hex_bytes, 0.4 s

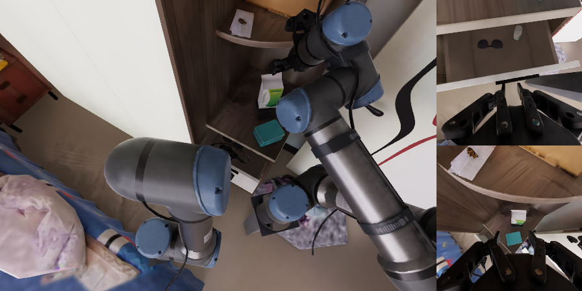R 212 545 518, -10 88 47, 98 -1 21, 69. L 26 994 333, 20 95 26, 78 0 -62, 30. Camera 1648, 0 91 42, 100 0 0

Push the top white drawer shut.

800800800800800800394BA9792985897A896ECA70
